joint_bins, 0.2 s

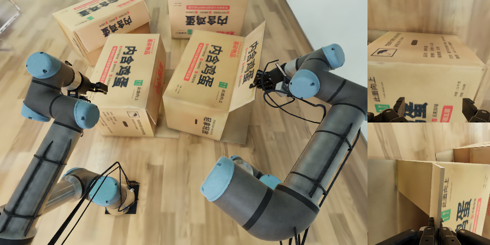R joints 50 -119 106 -75 -53 -21, 396 -296 413, 37 48 -80, 21 79 58, 5. L joints 71 -125 112 -103 -82 -16, 377 401 412, 46 -1 -89, 1 100 -1, 87. Camera -182 -3 1037, 53 2 -85, 0 -100 -2

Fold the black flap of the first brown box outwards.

120 119 131 139 129 122 0 128 128 128 128 128 128 255
